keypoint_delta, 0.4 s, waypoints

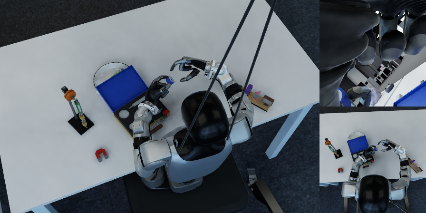R 68 1102 788, -69 7 -72, -66 -46 59, 45, tips -38 66 132, -36 125 131, -32 75 77, -47 78 73, -57 80 60. L 33 1106 760, 69 -69 20, -4 25 97, 29, tips 13 76 132, 11 118 130, 14 82 77, 29 84 75, 42 84 66. Camera 1305, 0 86 51, 100 0 0

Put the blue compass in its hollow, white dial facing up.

R492497492503504498497500503t500501500i500499500 L500500500502492472500506528t500500500i500500500
